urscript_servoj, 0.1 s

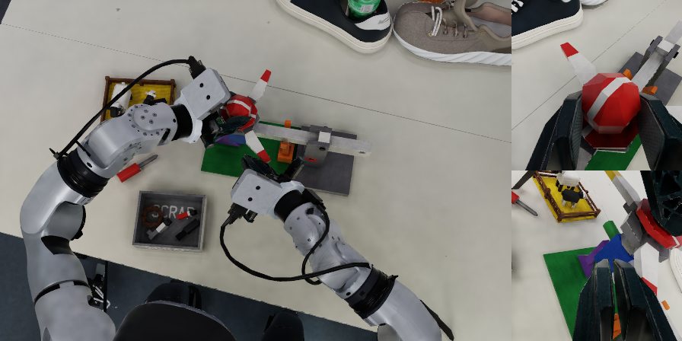R joints -51 -51 45 -27 35 36 7, 325 22 149, 55 75 -37, 79 -33 52, 3. L joints -66 51 -32 3 -64 55 -14, 394 55 181, 59 -62 -51, -72 -69 1, 36. Camera 79 -60 947, 28 8 -96, 27 -96 0
servoj([-0.8956, -0.8872, 0.7838, -0.4723, 0.6130, 0.6325, 0.1157]) # right
rq_move(246) # right
servoj([-1.1462, 0.8927, -0.5604, 0.0601, -1.1160, 0.9661, -0.2525]) # left
rq_move(143) # left

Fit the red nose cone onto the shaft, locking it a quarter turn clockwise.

servoj([-0.8895, -0.9281, 0.7635, -0.3851, 0.5847, 0.5394, 0.1791]) # right
servoj([-1.2204, 0.9124, -0.6900, 0.2316, -0.9416, 0.7937, -0.6383]) # left
rq_move(177) # left
